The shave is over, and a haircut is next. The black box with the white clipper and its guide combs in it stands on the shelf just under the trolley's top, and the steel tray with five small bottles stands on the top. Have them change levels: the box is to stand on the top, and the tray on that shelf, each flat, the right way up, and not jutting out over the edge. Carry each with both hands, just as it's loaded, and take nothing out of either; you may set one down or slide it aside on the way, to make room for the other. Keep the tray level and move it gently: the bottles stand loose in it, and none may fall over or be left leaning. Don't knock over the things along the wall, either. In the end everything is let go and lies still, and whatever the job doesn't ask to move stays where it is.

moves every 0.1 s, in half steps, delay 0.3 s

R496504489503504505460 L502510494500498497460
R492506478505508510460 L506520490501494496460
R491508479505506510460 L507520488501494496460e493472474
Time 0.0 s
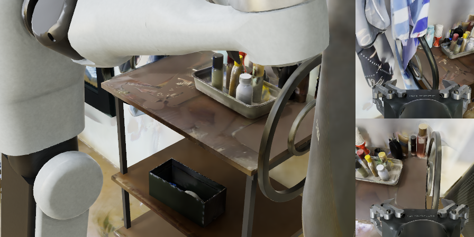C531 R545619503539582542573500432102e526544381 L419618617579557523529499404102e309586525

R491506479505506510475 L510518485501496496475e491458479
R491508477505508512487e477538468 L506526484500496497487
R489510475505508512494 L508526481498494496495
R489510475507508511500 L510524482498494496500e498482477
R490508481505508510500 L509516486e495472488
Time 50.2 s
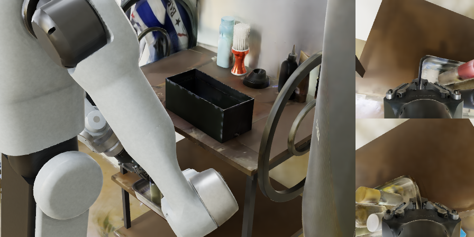C531 R521751534519581556546544422010e507640417 L478752579551583522573472438005e383622590

R509508511 L512504513e501510493
R508508506 L511506512e499510492
R505508507 L508506509
R503508505 L505508507
R502508504 L503506505500498500495
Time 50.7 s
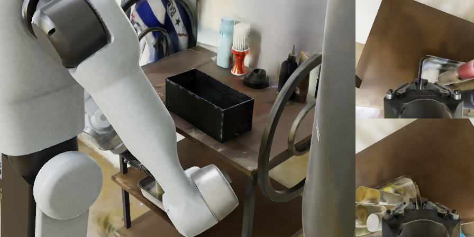C531 R525751538519580557546544423010e507640420 L483752583551583522573472437005e385622589

R503508503 L505506507
R502510501 L505506507
R500510503 L505508507
R500510503 L505506507
R500508503 L505506507
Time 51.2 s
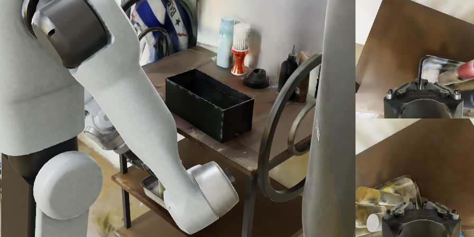C531 R527752540519580557546544423010e508640423 L484753585551583522573472438005e386624588

R503508503500500500491 L505506507
R503510503 L505508507
R500510503 L505508507
R497510500 L502508504
R496512499 L499510502
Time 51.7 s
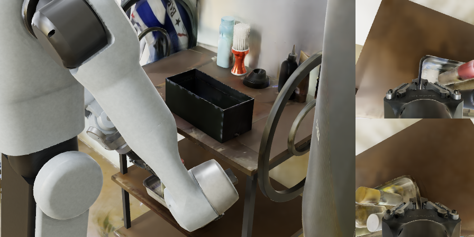C531 R528753542519580557546544423010e508641425 L486754586551583522573472438005e387624588

R494516498 L497514500
R495514496 L496512499
R493510496 L494510498
R491508495 L493508496
R491508495 L493508496
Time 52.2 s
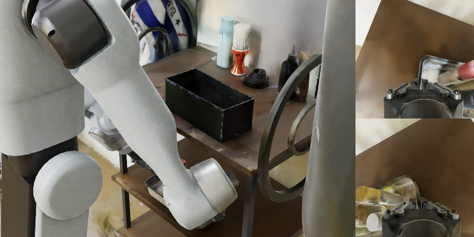C531 R530755542520580557546544423010e507641426 L488755587552582523573471438006e388625587

R491506495 L493508496
R491506495 L493508496
R493506496 L493508496
R493506496 L493508496
R493504496 L493508496
R494504498 L491508495
R494504498 L491508495
R494504498 L493506496
R496504499 L493506496
R496502499 L493506496
R496502499500500500529 L493506496502500501527
R497502497500500500529 L493504496502500501527
R500500500500500500523 L497504495499502502521
R507496504500500500507 L507496495498502499506
R507496504 L506496500
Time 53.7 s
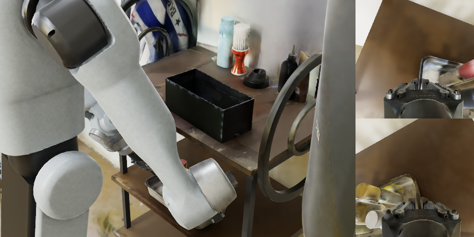C531 R528756542520580557546544423022e507641426 L487756588551583524574472438017e389625587

R505496504 L507496501
L504496498
R495490493503502497500 L497488495503500497500
R490482487505504494500 L488480490505498494500
R481474473508504494500 L470474480506496492500
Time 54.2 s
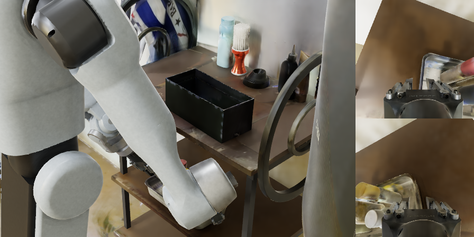C531 R529756542519580556546543423037e507641426 L486757587551583523573472438031e388625587

R475468468508506494500 L460470469506496492500
R470462461506504492500 L457466464505498494500
R463456461508502494500 L457460461502498494500
R458450454 L451454456501500496500
R452448449 L446450449e442478501
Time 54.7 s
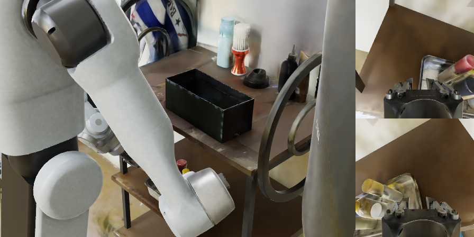C531 R526750537527576560545545423037e506640417 L481750585555578530573471438031e381623588

R451438453 L444446445e439474501
R448436451499498502500 L446442446496500502500
R457452464 L462452458
R470466477e491486467 L474468465
R486484488e490496481 L486488480
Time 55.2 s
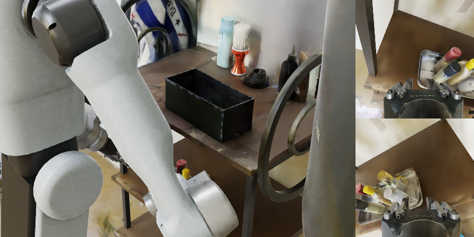C531 R516737525529574561545545423037e505635402 L468737576557576532573471438031e370617589

R494496495 L492500491
L495502496
L495502496
L495502496
L497502497
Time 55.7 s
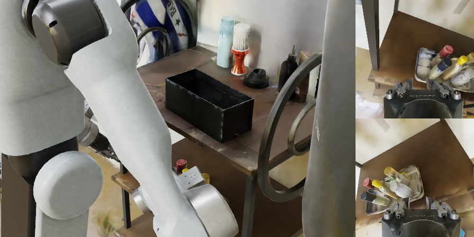C531 R511731521528574561545546423037e504632396 L464731572557576531573470438031e365613591

hold
hold
hold
hold
hold
hold
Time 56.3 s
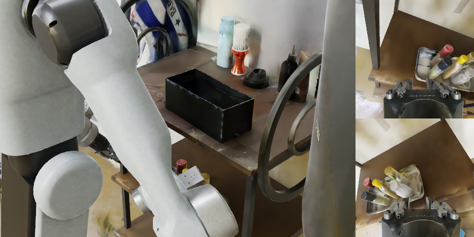C531 R511731521528574561545546423037e504632396 L464731571557576531573471438031e365613591

hold
hold
hold
hold
hold
